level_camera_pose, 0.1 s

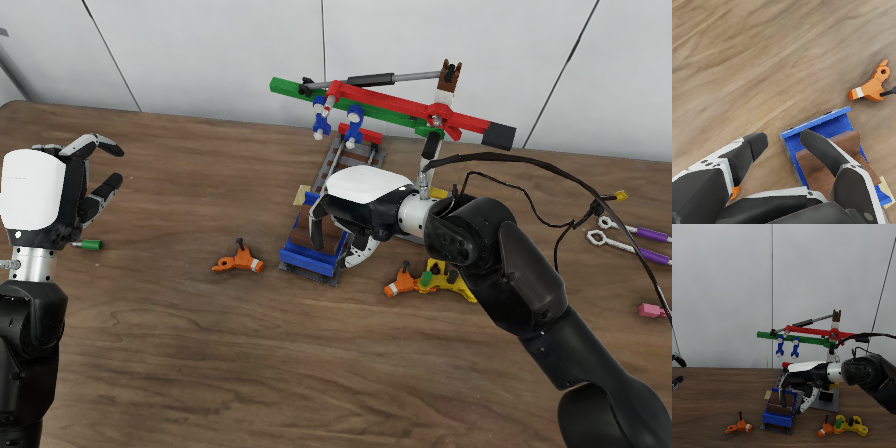R -13 650 298, -26 91 -32, -74 2 67, 26, tips -9 132 178, -6 179 172, -12 129 110, -34 125 105, -51 127 109. L -302 587 402, 53 59 61, 16 -78 61, 22, tips 52 135 169, 48 178 163, 41 132 105, 62 128 97, 78 128 96. Camera 759, -1 88 47, 100 1 0
R497662325474591468426502567026t500500500i500500500m500500500r500500500l500500500 L425647350553559561516422561022t500500500i500500500m500500500r500500500l500500500

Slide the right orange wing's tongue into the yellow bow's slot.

R487660327480595475422500563023i500501500 L424647351553559561516422561027t500501500
